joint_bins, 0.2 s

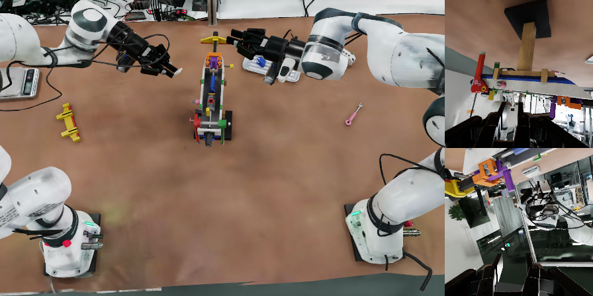R joints 25 -1 10 -131 137 130 45, 498 -47 412, 40 92 -1, -89 39 24, 39. L joints 32 31 -55 -111 -44 110 -67, 467 158 289, -44 -80 -39, 89 -43 -14, 21. Camera -271 20 1221, 43 -2 -90, -4 -100 0

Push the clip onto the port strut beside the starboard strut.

128 128 128 128 128 128 128 114 123 135 127 135 122 129 123 0
